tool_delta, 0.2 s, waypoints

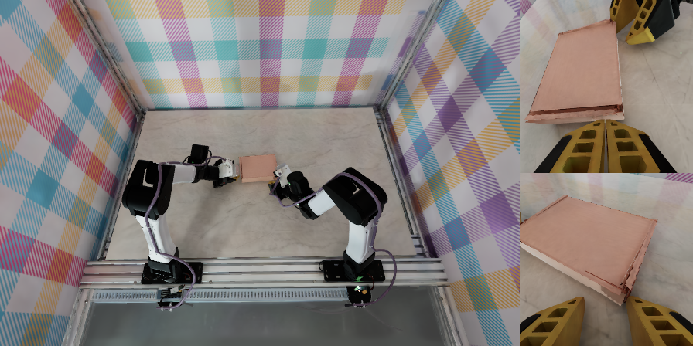R 53 941 510, -49 52 70, 82 0 57, 37. L -106 923 525, 79 57 22, 9 24 -97, 0. Camera 963, -1 86 50, 100 1 0

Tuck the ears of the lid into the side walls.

R498501500499499500499 L500500500500500501500
